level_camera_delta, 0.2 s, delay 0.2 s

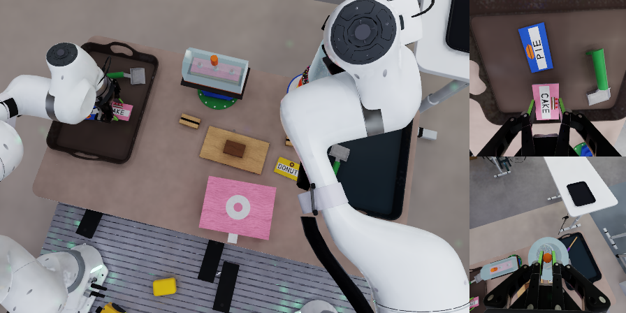R 248 595 381, 30 82 49, 86 -1 -52, 22. L -389 994 381, 0 100 0, 21 0 98, 54. Camera 1048, 0 98 22, 100 0 0

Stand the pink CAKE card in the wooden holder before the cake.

R486508519501494500478 L499470499500500501460
